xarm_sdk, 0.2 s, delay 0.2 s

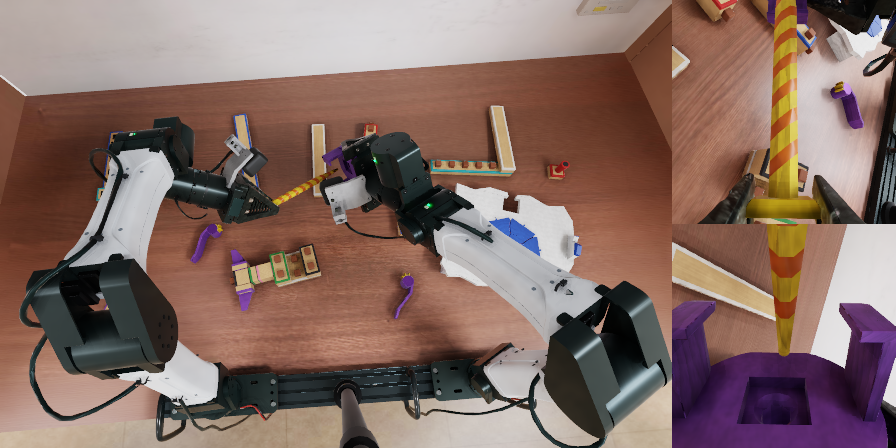R 402 -23 167, 69 40 -60, 54 27 80, 85. L 327 137 173, -5 -80 -60, -70 -40 59, 25. Camera 72 31 786, 32 -2 -95, -7 -100 0
right.set_servo_cartesian([402.4, -23.2, 167.3, 126.9, -1.7, 118.6])
right.set_gripper_position(747)
left.set_servo_cartesian([326.9, 136.5, 172.7, 135.5, -32.9, -32.2])
left.set_gripper_position(224)

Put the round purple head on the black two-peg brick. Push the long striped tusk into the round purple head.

right.set_servo_cartesian([403.9, -24.6, 168.8, 126.3, -1.8, 117.8])
right.set_gripper_position(391)
left.set_servo_cartesian([324.2, 133.4, 175.1, 134.6, -33.1, -31.7])
left.set_gripper_position(0)
